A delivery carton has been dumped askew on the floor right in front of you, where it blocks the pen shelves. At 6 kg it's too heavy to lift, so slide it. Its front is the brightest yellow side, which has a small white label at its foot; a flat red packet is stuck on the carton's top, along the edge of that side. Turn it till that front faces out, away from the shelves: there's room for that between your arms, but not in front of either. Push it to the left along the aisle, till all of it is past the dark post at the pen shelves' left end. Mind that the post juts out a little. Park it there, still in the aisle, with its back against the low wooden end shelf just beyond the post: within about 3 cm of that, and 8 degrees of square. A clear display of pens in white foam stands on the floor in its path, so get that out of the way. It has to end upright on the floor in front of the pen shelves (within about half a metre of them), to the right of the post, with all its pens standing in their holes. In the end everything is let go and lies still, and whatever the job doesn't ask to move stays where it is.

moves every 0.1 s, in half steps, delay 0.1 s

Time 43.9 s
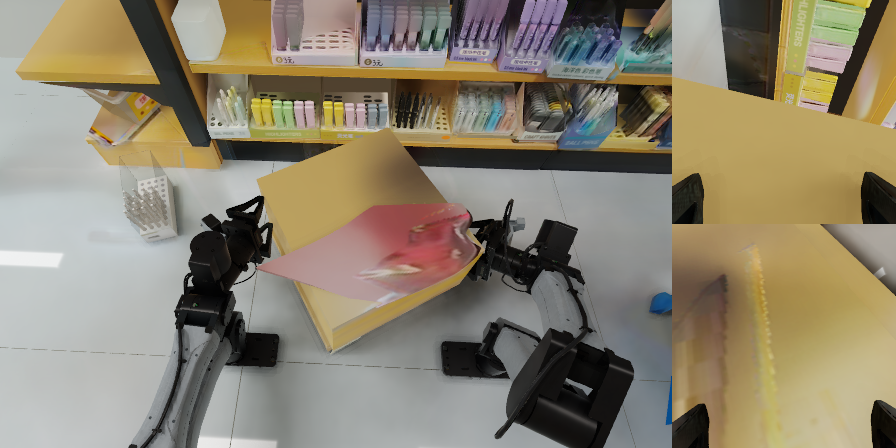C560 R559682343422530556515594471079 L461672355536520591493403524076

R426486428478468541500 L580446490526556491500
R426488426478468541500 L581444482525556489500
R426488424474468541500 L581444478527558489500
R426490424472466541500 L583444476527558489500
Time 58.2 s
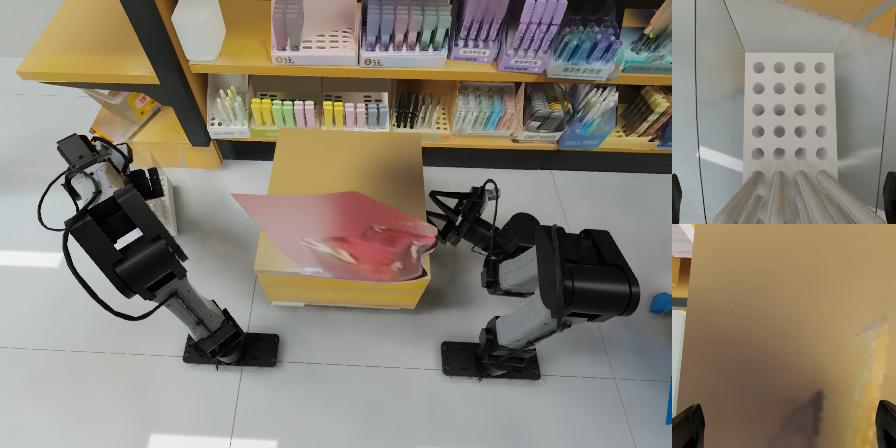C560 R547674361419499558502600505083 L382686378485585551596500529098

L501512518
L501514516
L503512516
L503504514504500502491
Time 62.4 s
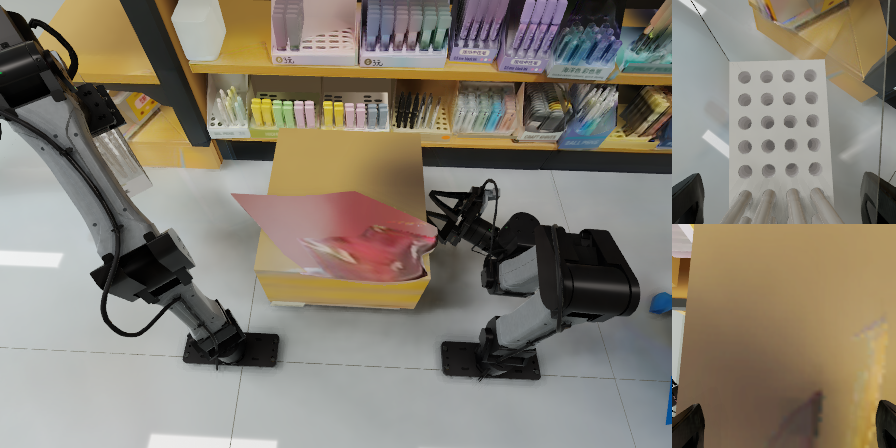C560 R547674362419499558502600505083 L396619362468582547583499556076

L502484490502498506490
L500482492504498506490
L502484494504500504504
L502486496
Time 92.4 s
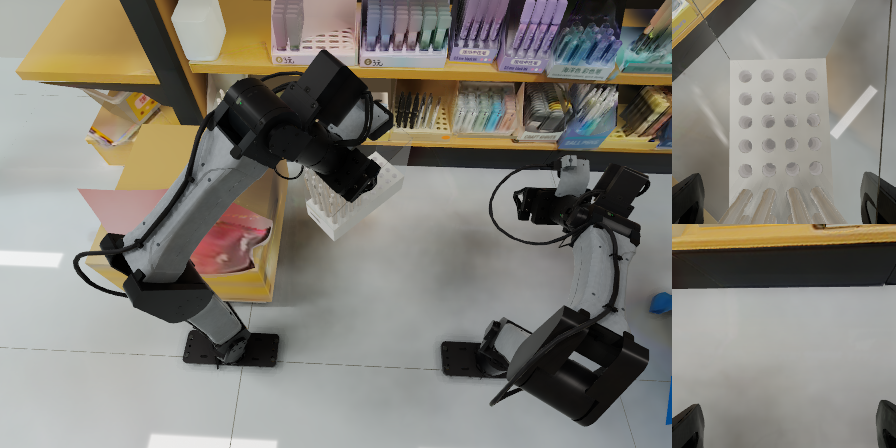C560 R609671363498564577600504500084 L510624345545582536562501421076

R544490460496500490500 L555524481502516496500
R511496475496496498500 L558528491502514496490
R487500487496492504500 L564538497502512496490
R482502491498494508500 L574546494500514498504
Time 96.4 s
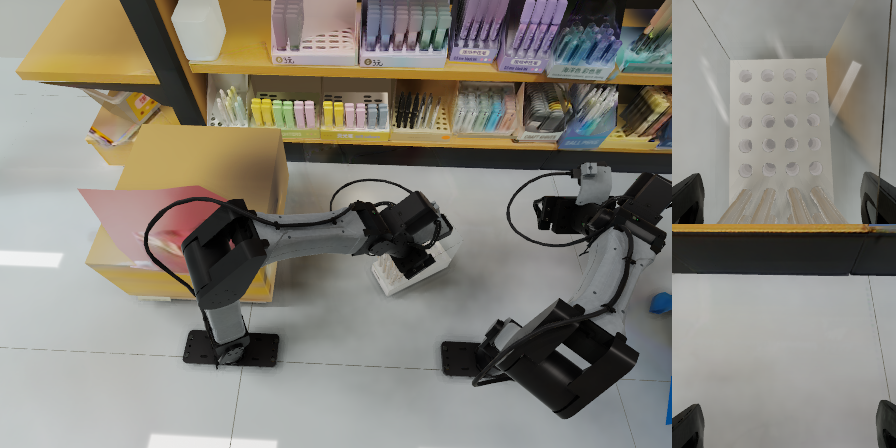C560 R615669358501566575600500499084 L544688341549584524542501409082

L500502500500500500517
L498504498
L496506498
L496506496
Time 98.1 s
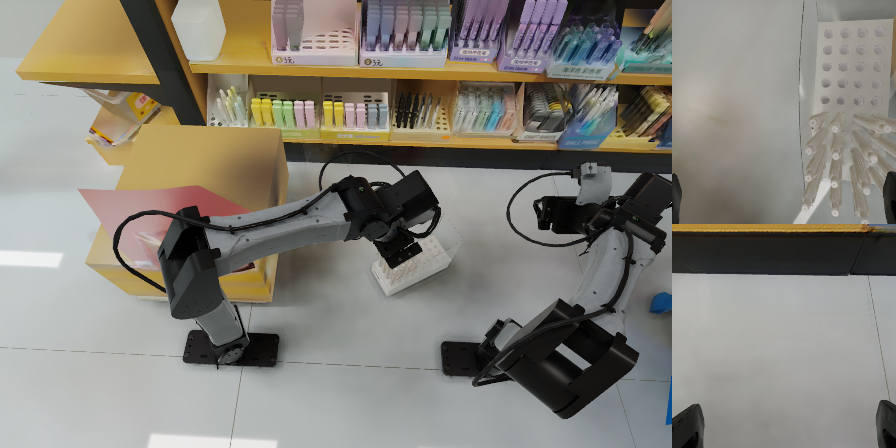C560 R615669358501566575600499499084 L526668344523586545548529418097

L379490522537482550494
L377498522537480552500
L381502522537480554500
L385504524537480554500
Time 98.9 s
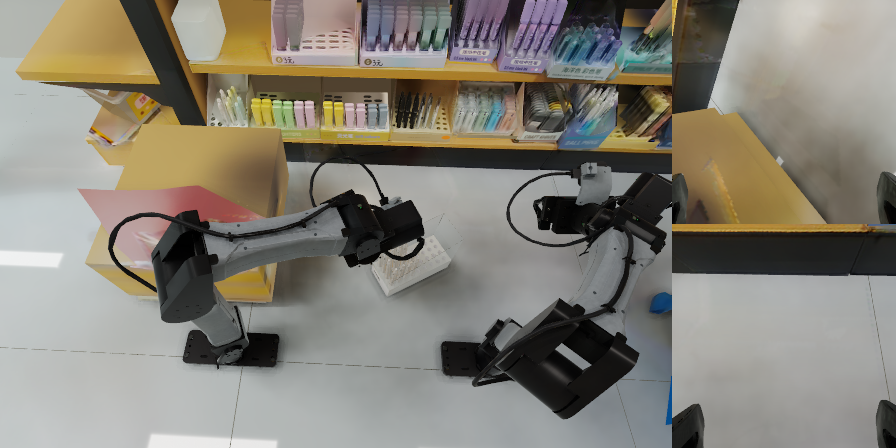C560 R615669358501566575600499499084 L503671349480570568537570438092

L391512529535476556500
L391506529535478556500
L395496529535482554500
L403490527533486552500
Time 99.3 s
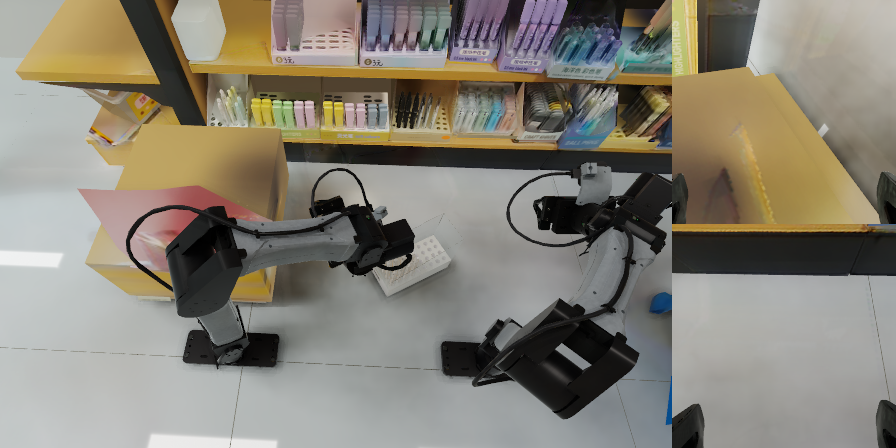C560 R615669358501566575600499499084 L491676352459554573524584451092

L419484522530492545500
L431480517526494539500
L438478511520498533500
L446478509518498531500
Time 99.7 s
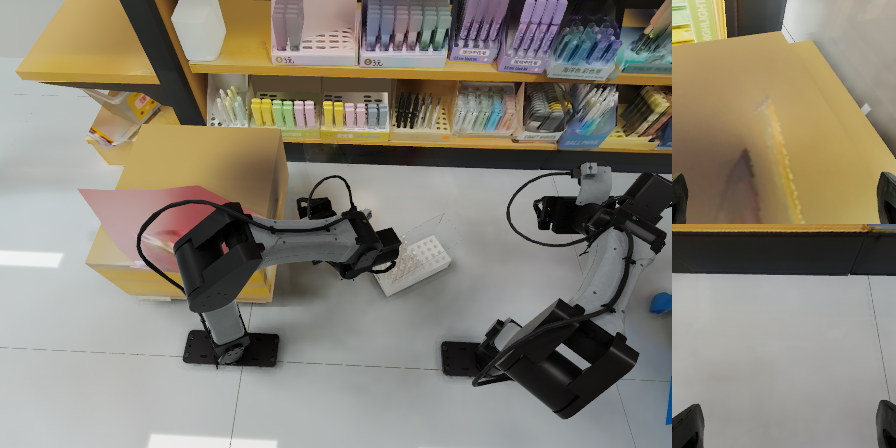C560 R615669358501566575600499499084 L483677355449540576513591461092

L450480506513500529500
L454482506511500527500
L454484506511500527500
L456482504511500525500
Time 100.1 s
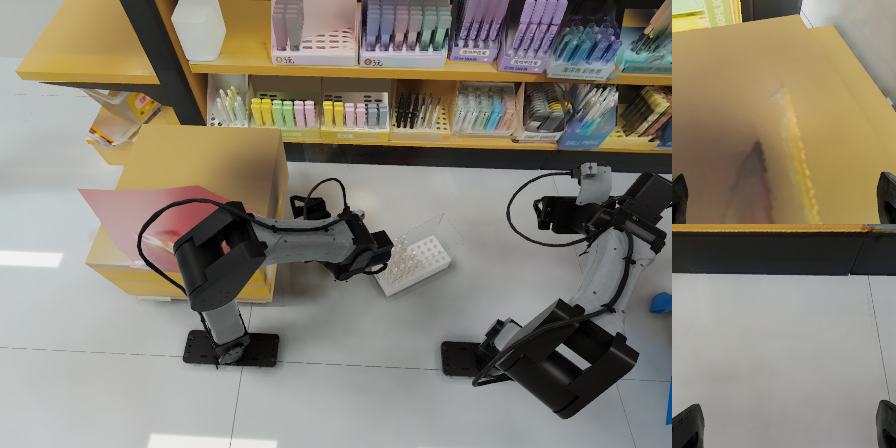C560 R615669358501566575600499499084 L479677356446533577507593464092

L460482504509500524500
L468484504509500520500
L474484501507500518500
L476484501505500516500
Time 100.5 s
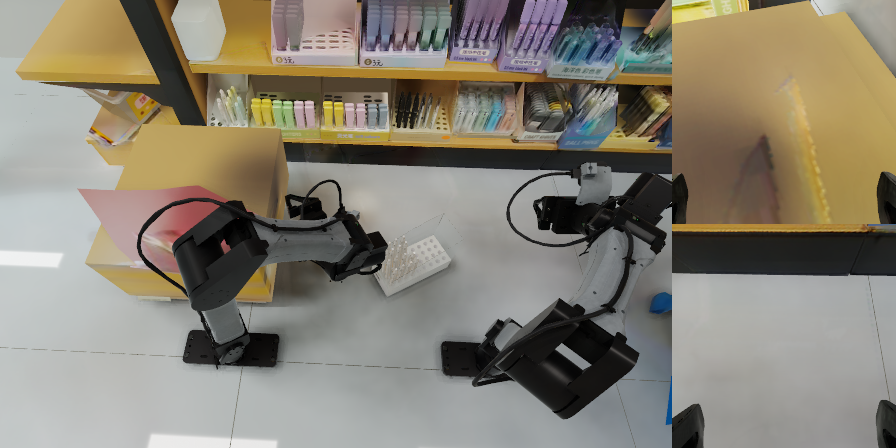C560 R615669358501566575600499499084 L477676356444529578504594467092

L478486499505500516500
L478486499503500516500
L478486499503500516500
L480490499503502514500
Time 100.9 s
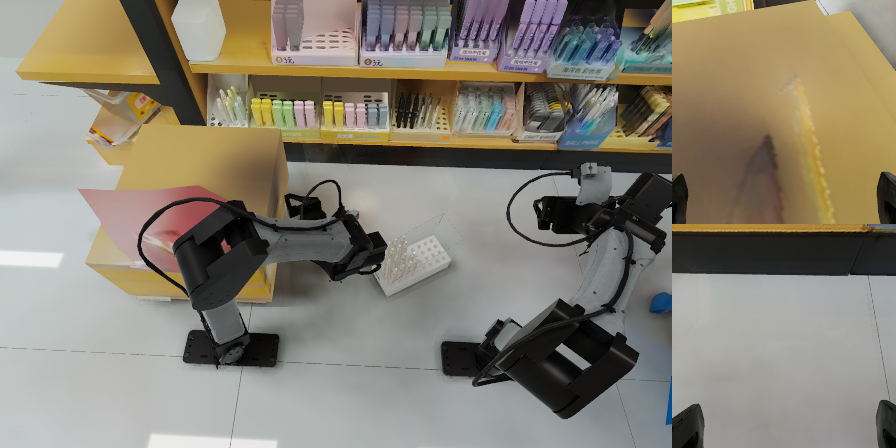C560 R615669358501566575600499499084 L476676357444527578502595468092

L484492499501502512500
L492494498500500506500
L498492500
L500496500
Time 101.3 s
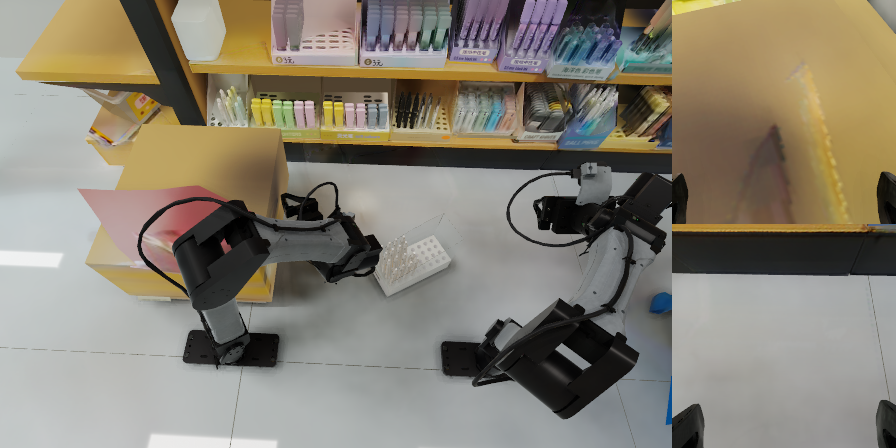C560 R615669358501566575600499499084 L474675356443524578496595468092

hold
hold
hold
hold
hold
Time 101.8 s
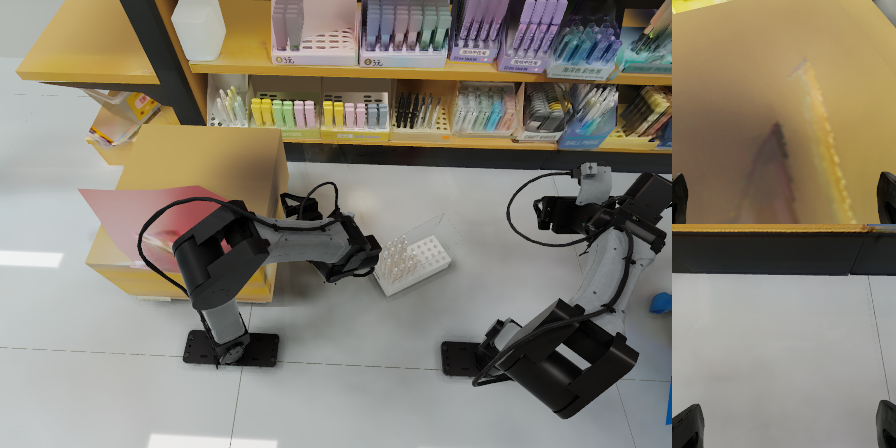C560 R615669358501566575600499499084 L474675356443524578496595468092

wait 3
L486500495494498500500
L470502491486496501500
L460504492486496501500
L456510494486496503500
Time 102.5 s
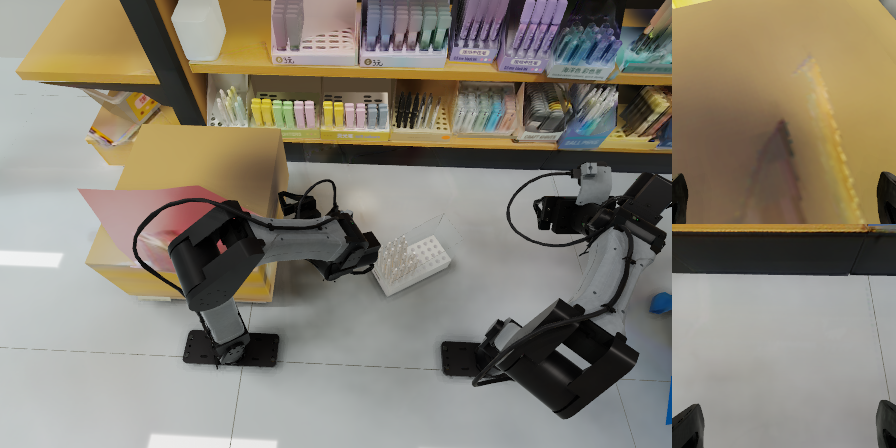C560 R615669358501566575600499499084 L471673356441525577498594467092

L456516494483496511500
L449520488479492519500
L429518478471486529500
L410516466464480538500
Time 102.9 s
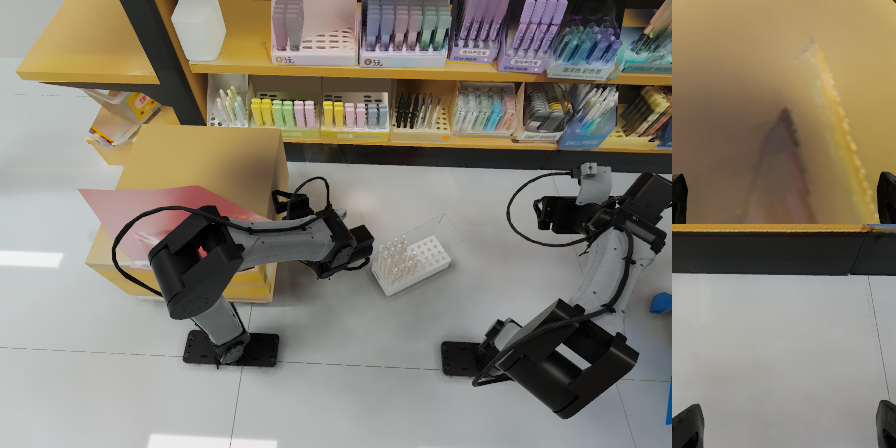C560 R615669358501566575600499499084 L470673357442527577498594466091

L398514461460478544500
L386514456458476548500
L382514456460474548500
L380510458462474546500
L374510458464472546500
L372510458464470546500
L370510458464470544500
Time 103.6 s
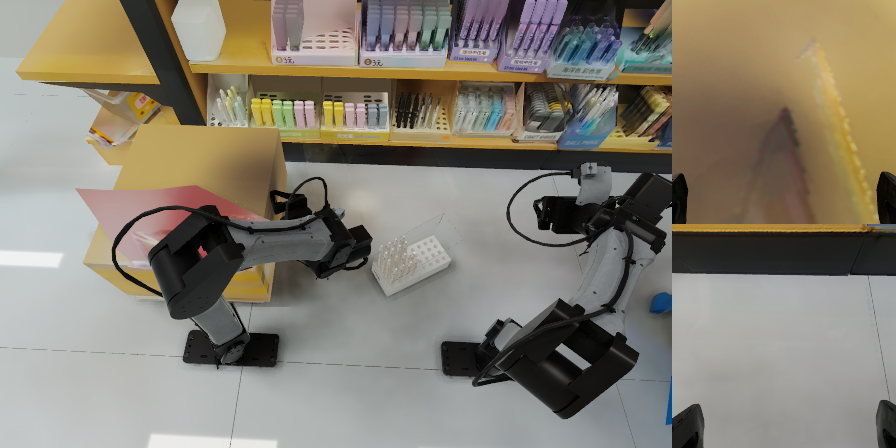C560 R615669358501566575600499499084 L468673357440525576498594467091

L372508458464470544500
L362512459464468544500
L364508461466466542500
L370508458466468540500
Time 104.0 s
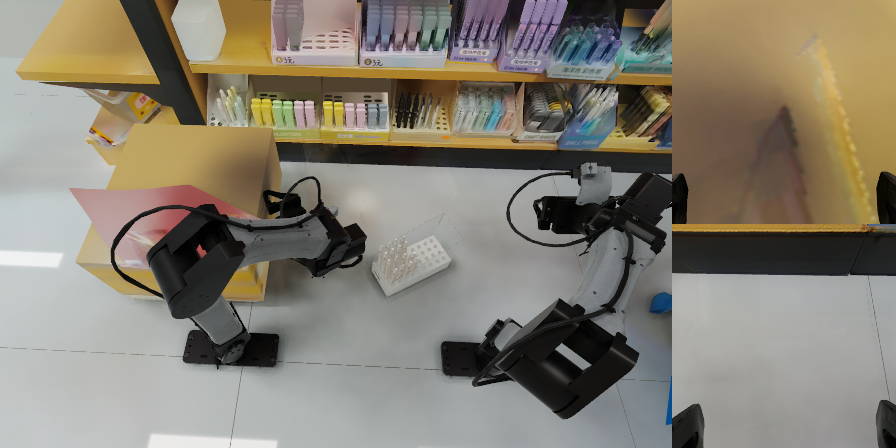C560 R615669358501566575600499499084 L463674357436523574498595469091

L380506458466470538500
L388506458466472536500
L390506457466472536500
L390506457466470534500
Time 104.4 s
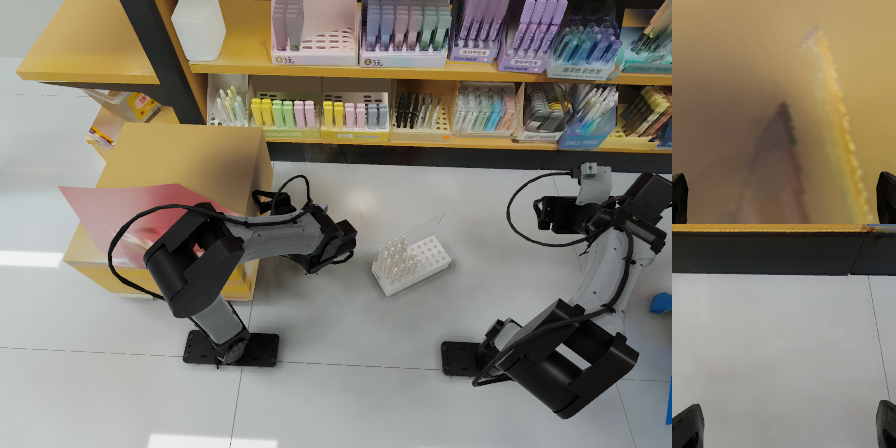C560 R615669358501566575600499499084 L459674358432521570498595469091

L390506459466470534500
L390506459466470532500
L392506459468470532500
L396506459467470530500
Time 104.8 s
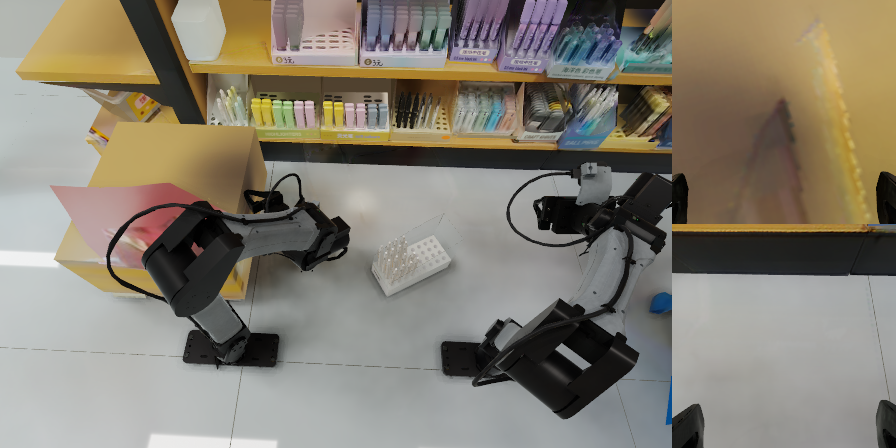C560 R615669358501566575600499499084 L455674358429520567498595470091

L388506462468466532500
L390504461469466530500
L382506460467462530500
L384506462469464530500
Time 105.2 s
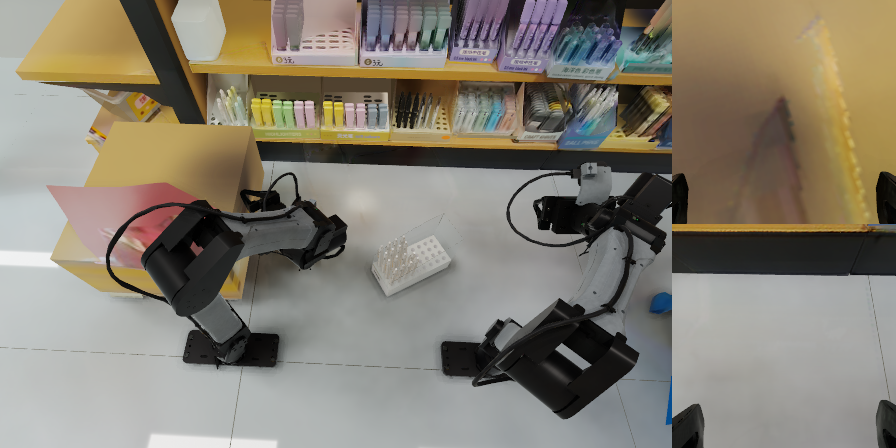C560 R615669358501566575600499499084 L453674358427519565498595470091

L370506460467458530500
L374508462469460528500
L354508461465454530500
L354510467467456530500
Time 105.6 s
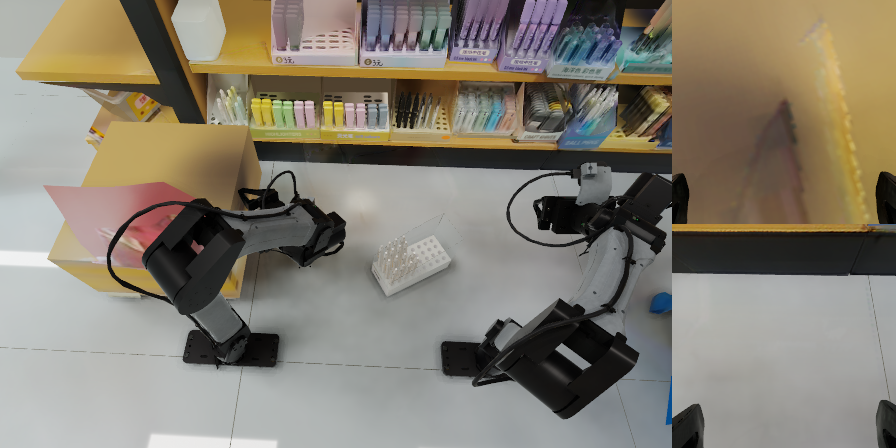C560 R615669358501566575600499499084 L451674360424518563499596471090

L360510461465458528500
L368510462469462526500
L366510459467462528500
L366508465471462523500
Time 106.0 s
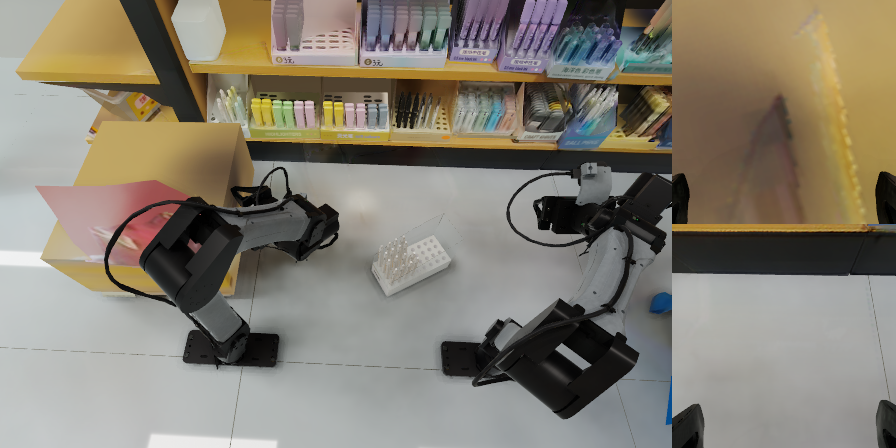C560 R615669358501566575600499499084 L445674361420518557499595469090

L392508465473470521500
L406510465471474519500
L410508468475476517500
L420508466475476517500
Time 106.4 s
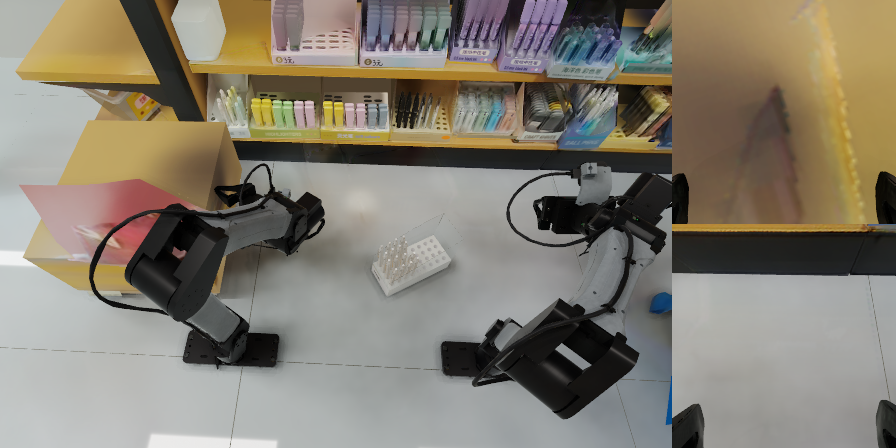C560 R615669358501566575600499499084 L438674361415517551499594467090

L434508465477478517500
L438506461477476517500
L440506463479476517500
L442504461479476517500
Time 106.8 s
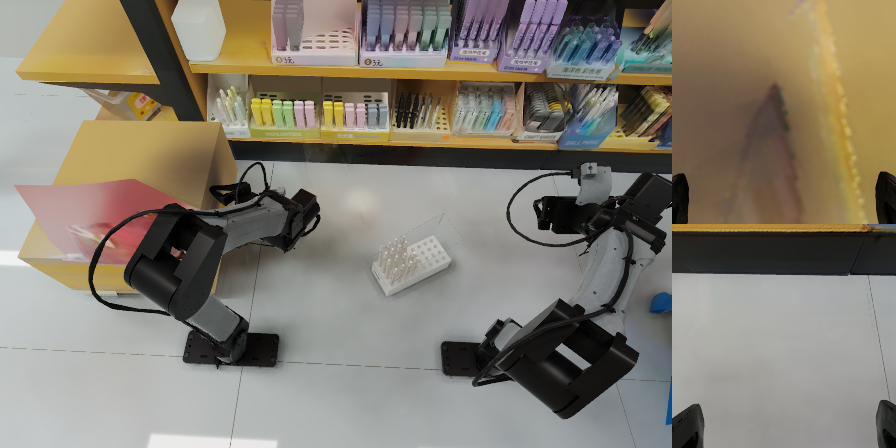C560 R615669358501566575600499499084 L437674361414516548499594466090

L440504461479476515500
L436504461479476515500
L432504463479476515500
L428504464479476515500
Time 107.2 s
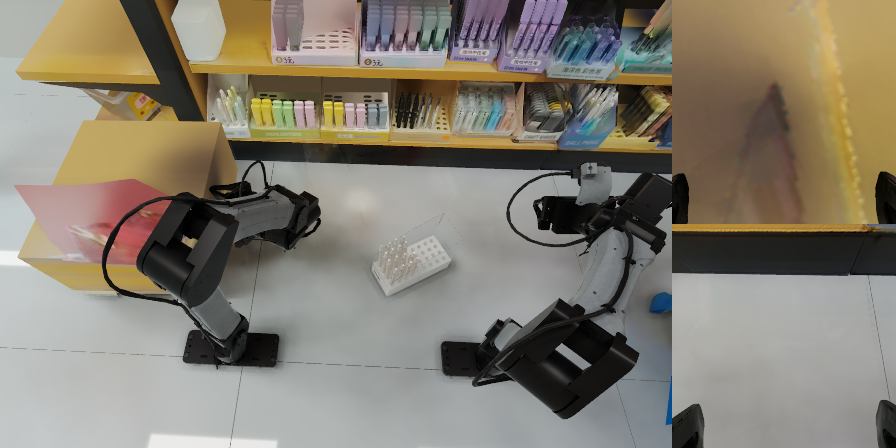C560 R615669358501566575600499499084 L437674361413515546499594467090

L428504464479474515500
L430504465479476515500
L432504467479476513500
L434504467479476513500
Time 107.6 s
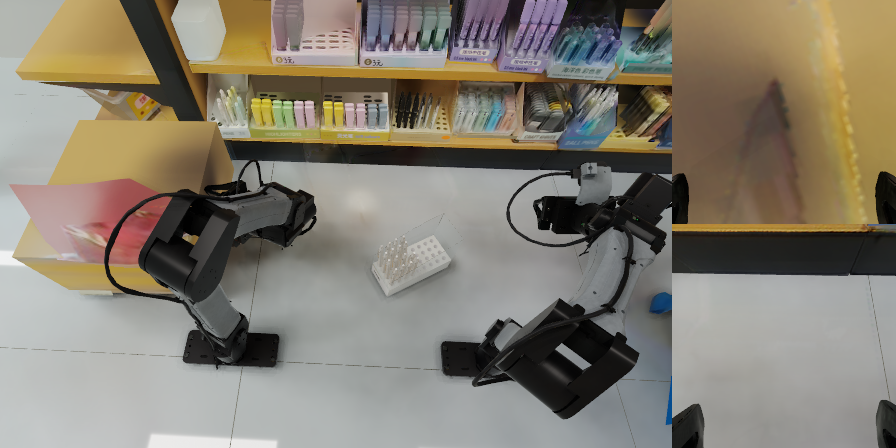C560 R615669358501566575600499499084 L434674361411514542499594466090

L434506467479476513500
L436506469479476513500
L430506467479476513500
L432506469479476513500
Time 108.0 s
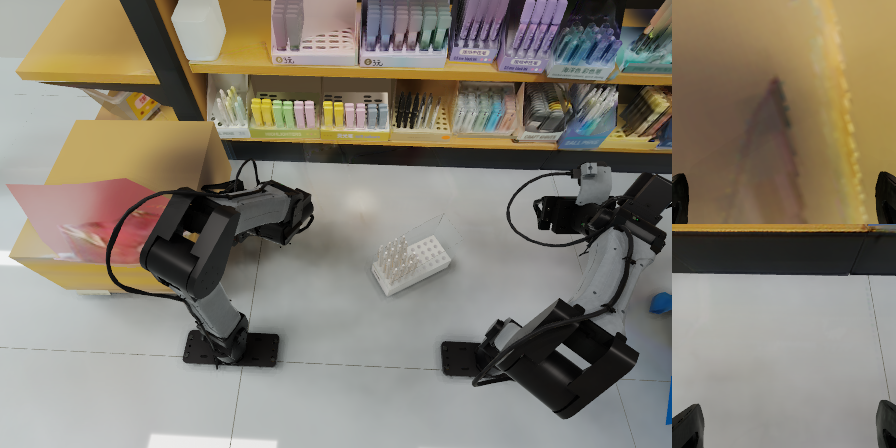C560 R615669358501566575600499499084 L432674361409513540499594466090

L432506469479476511500
L436506469481476511500
L428504468479474511500
L430504469481474511500
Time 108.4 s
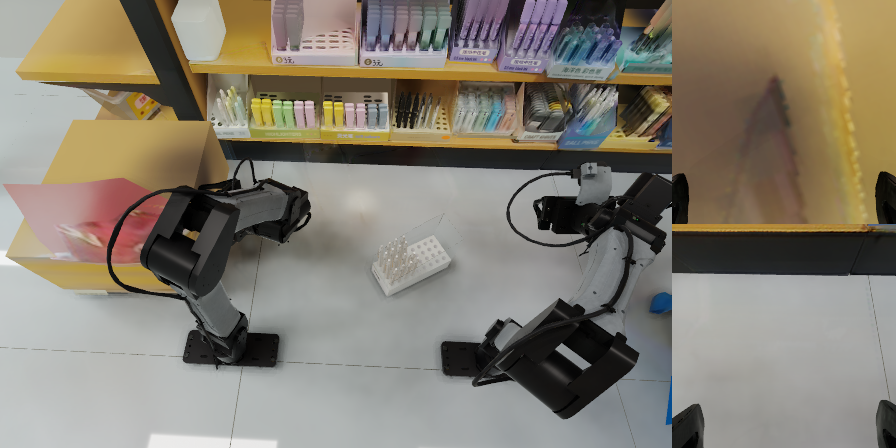C560 R615669358501566575600499499084 L431674361408513538499594466090

L418504468479470513500
L425504472479472513500
L414504468479468513500
L421504472479470513500
